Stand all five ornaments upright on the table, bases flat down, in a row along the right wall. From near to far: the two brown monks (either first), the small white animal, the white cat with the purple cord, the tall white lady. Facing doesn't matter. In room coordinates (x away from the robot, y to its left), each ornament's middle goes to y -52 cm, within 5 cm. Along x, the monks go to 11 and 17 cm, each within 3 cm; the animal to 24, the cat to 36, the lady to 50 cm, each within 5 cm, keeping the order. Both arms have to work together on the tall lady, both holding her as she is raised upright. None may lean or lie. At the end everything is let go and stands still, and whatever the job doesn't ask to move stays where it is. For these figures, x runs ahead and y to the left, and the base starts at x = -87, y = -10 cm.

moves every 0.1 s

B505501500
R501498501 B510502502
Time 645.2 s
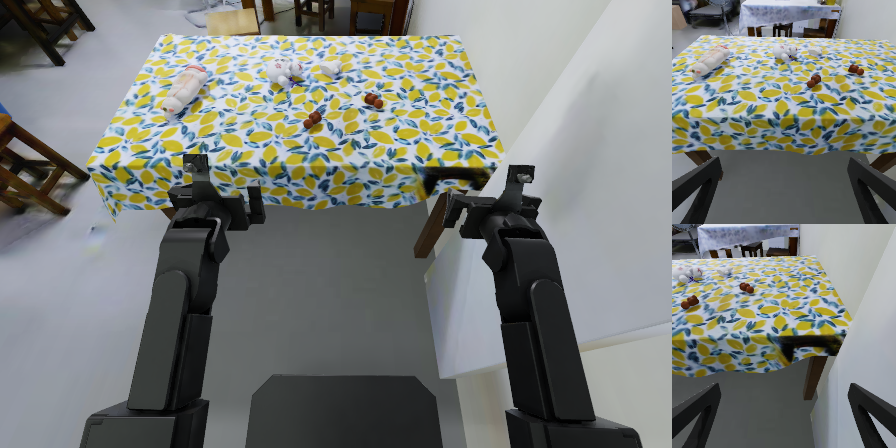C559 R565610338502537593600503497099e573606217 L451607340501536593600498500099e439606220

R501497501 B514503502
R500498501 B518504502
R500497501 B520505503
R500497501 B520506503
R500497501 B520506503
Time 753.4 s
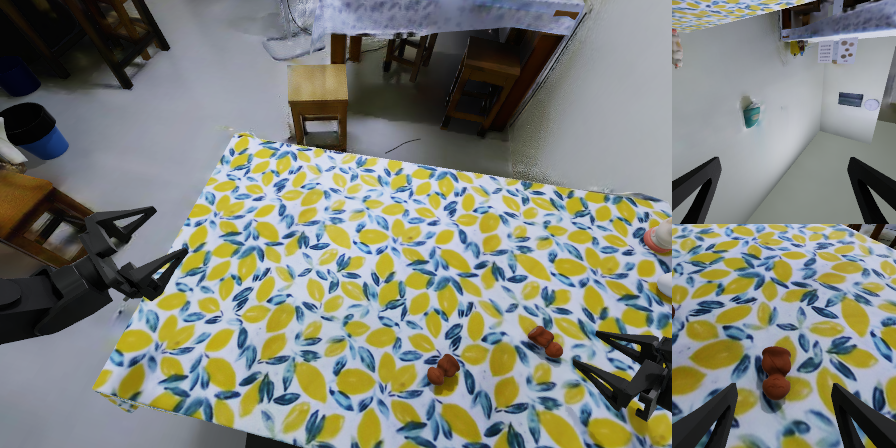C559 R611644272450557565578498562073e646540234 L435606311572504569431496572099e373533256

R496501498
R498501499
hold
hold
hold
R496508502500500501488
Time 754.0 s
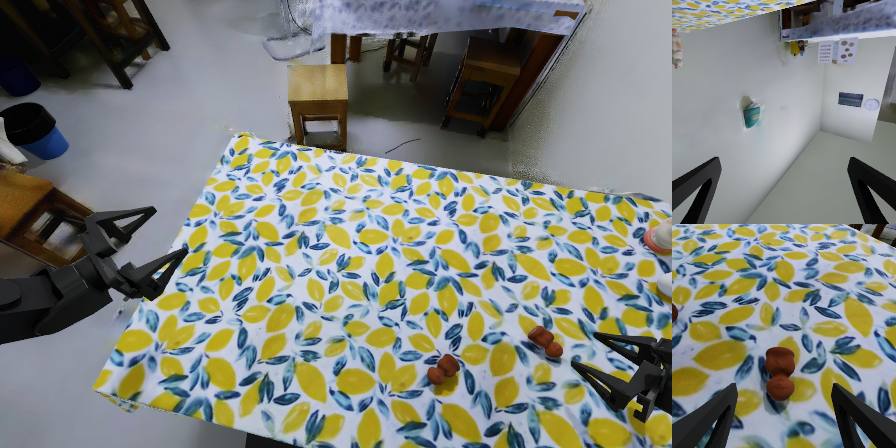C559 R610645272449557565578499562071e646541234 L435606311572504569431496572099e373533256

R492515505500500501488
R491523510500499500494
R497524513
R503520517502500496500
R503516515502500497500
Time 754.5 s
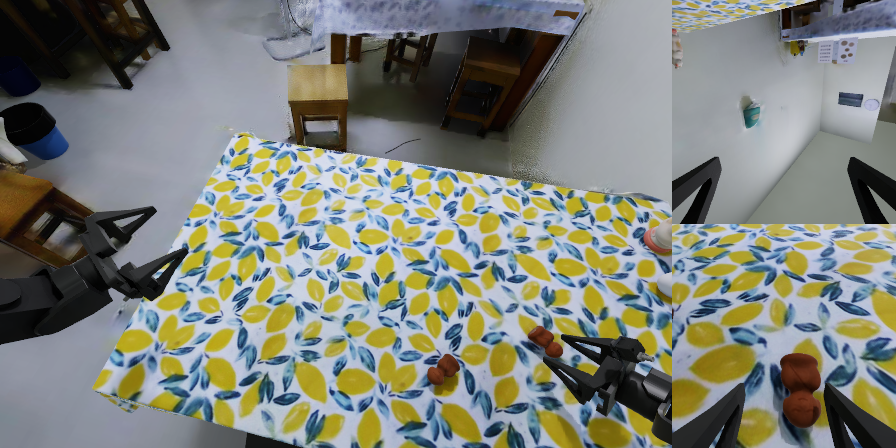C559 R603654274447556564578503562061e643550235 L435606311572504569431496572099e373533256

R503513513
R505511513502500497500
R507506510501500497500
R506504509
R506505510502500498500
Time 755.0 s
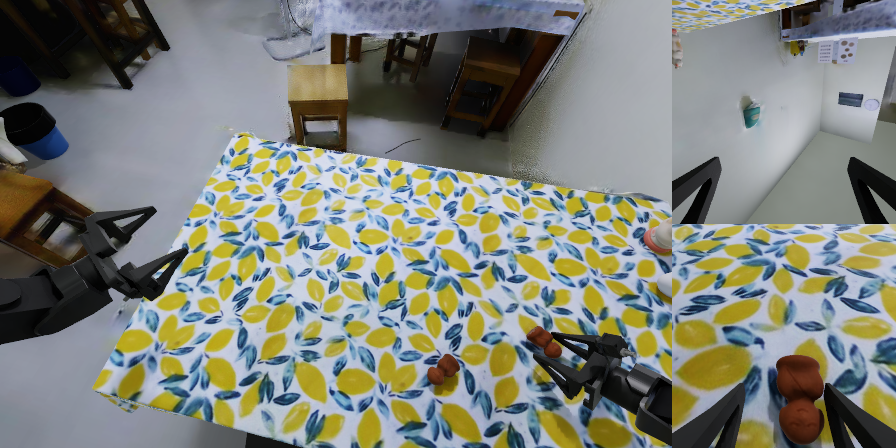C559 R602658276448557563578503562061e642554235 L435606311572504569431496572099e373533256

R505507511502500498500
R504507510
R505506511502499497500
R507504510502499497500
R507502508
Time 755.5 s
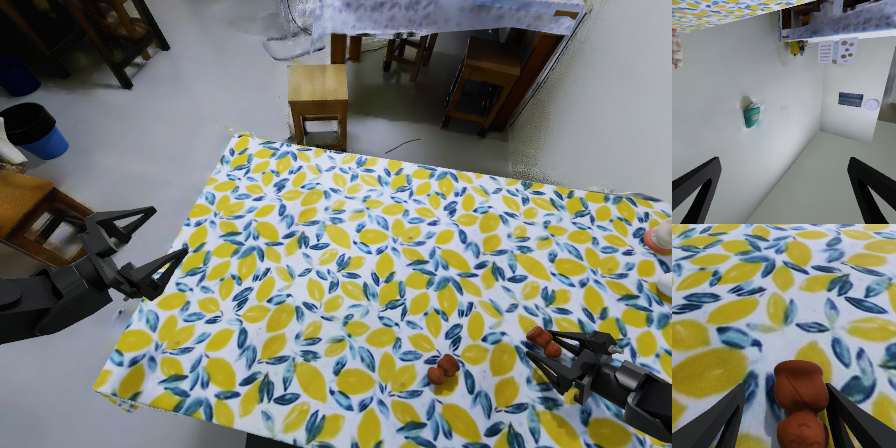C559 R600660277447556564578502563061e640557236 L435606311572504569431496572099e373533256

R508501507
R508501506
R508501507
R507501506
R505500505
R503500503
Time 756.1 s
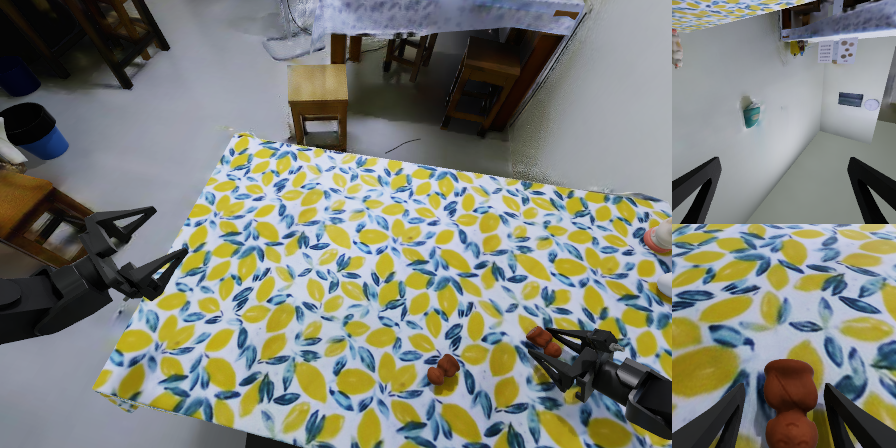C559 R602661278448557564578500563061e640557236 L435606311572504569431496572099e373533256

R502500502
R502500502
hold
hold
R500500501500500500460
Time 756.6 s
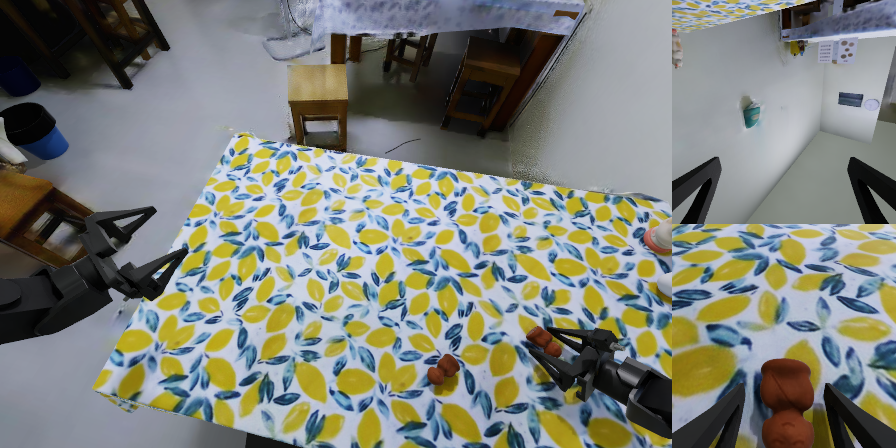C559 R602661279448557564578500563054e640557236 L435606311572504569431496572099e373533256

R500500501500500500460
R500500500500500500460
R500500500500500500465
R500500500500500500465
R500500499500500500465
